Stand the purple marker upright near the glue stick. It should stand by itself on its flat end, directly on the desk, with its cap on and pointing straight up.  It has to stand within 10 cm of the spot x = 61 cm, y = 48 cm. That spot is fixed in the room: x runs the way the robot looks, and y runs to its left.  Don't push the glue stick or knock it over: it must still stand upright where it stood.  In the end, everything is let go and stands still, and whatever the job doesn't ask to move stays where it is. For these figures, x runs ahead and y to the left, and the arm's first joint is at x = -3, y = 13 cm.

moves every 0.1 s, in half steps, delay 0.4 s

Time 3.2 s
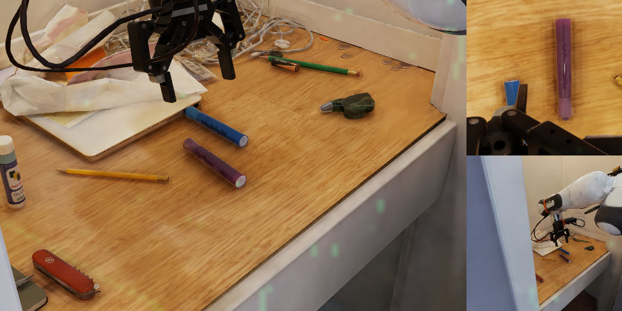C534 R492600431520595477422501437088e540513347

hold
hold
hold
hold
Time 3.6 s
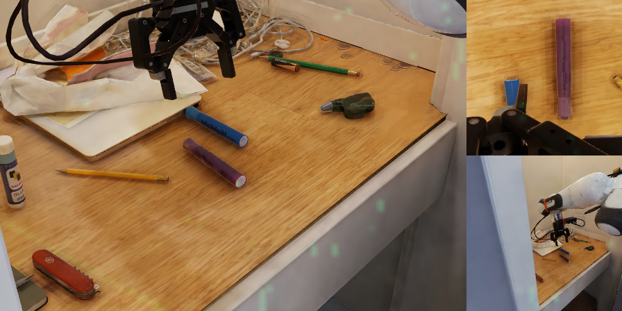C534 R492599431519595476423500436088e540513348

hold
R504528499500502500460
R507558500500502500460
R511584502502502499460
R511578504502502499468
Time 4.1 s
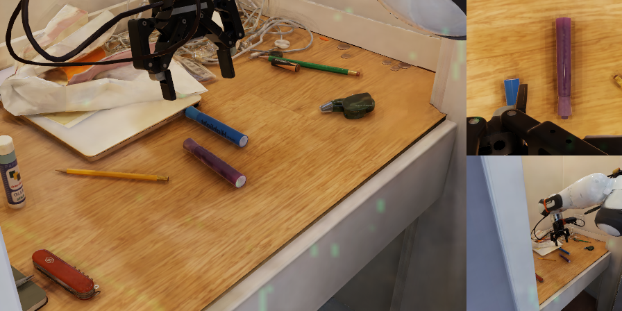C534 R492599431520595476423500436088e540514348

R508578507503500500478
R502568506502500503487
R498558507504500505500
R496550508504502505500
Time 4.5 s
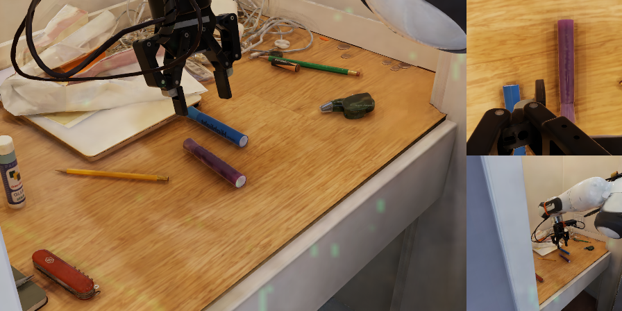C534 R493605431521595475423500437060e540516349

R496538508504502505500
R495532506504502505500
R493528508504500505500
R493528508504500505500
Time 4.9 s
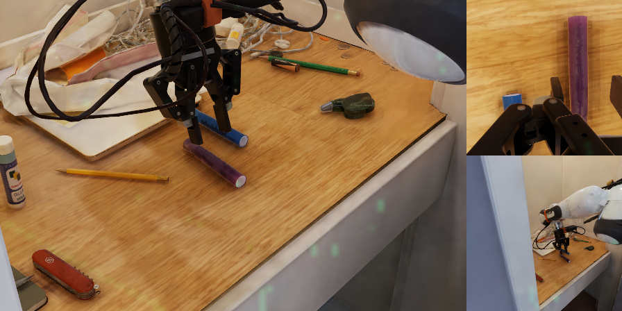C534 R495615431522594475423501437042e539521349

R493528508504500505500
R492524509504500505500
R492524509504500505500
R492524509504500505500
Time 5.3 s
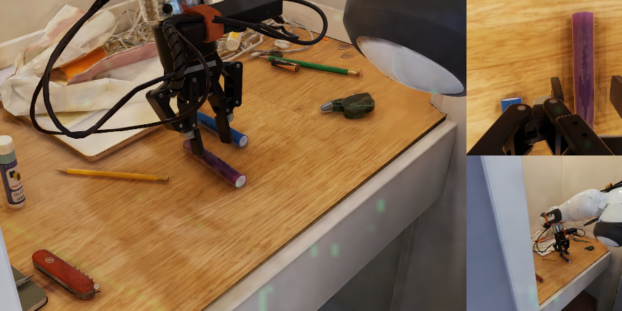C534 R495619430522594475423501437042e539523349

R490520510504500505500
R490516510504500505500
R490512510505500506500
R490510510505502506500
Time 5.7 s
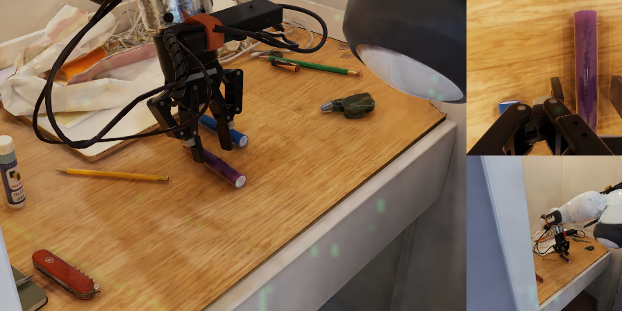C534 R495621430522594475423501437042e539524349

R490508510504502505500
R493508508
R494506505
R495504504
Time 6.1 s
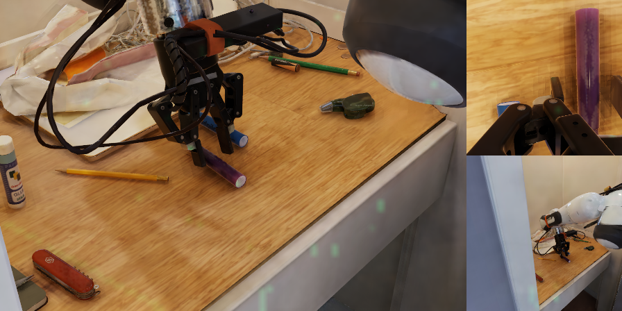C534 R495623430522594475423501437042e539525350

hold
hold
hold
hold
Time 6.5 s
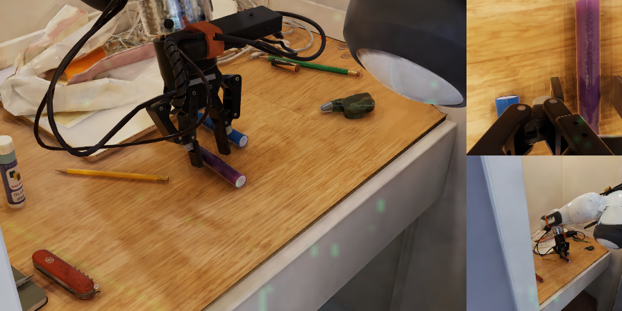C534 R494624431520595476423501437042e539525350

hold
hold
hold
hold
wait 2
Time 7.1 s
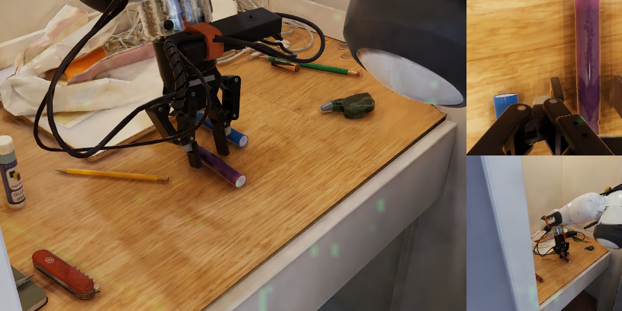C534 R494624432520595476422500437042e539525350

hold
hold
hold
hold
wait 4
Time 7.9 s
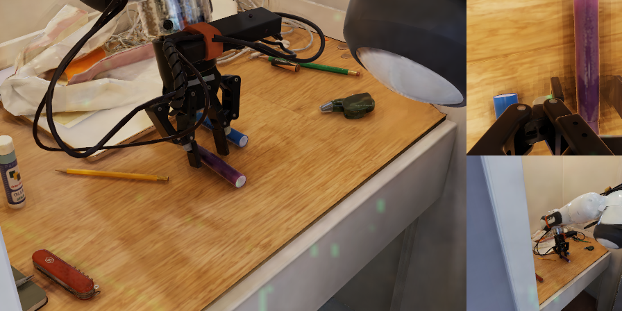C534 R494624432520595476422501437042e539525350

R502500499498500501460
R502500499498500501460
R502500499498500501462
R502500499498500501472
R502500499498500501482
